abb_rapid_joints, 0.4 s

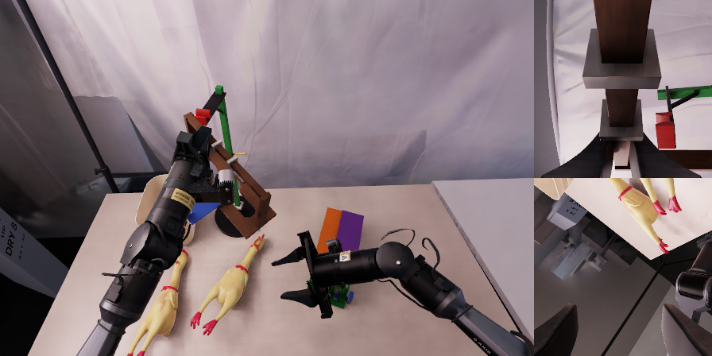R joints 35 74 -65 55 53 69, 192 18 338, 11 86 -50, -79 -23 -57, 59. L joints -25 74 -82 57 9 43, 370 160 571, 94 -26 21, 24 11 -96, 12. Camera -63 51 894, 70 -1 -71, -3 -100 -2
T_ROB_R: MoveAbsJ [34.5,73.9,-65.5,55.5,52.9,69.4], vmax, fine, tool0;
T_ROB_R: g_MoveTo 59.3;
T_ROB_L: MoveAbsJ [-25.5,74.4,-82.1,57.0,8.5,43.5], vmax, fine, tool0;
T_ROB_L: g_MoveTo 11.9;

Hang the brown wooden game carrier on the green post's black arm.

T_ROB_R: MoveAbsJ [40.3,85.8,-73.3,40.5,45.5,74.9], vmax, fine, tool0;
T_ROB_R: g_MoveTo 60.3;
T_ROB_L: MoveAbsJ [-25.5,79.7,-92.7,58.2,24.1,41.4], vmax, fine, tool0;
T_ROB_L: g_MoveTo 0.0;
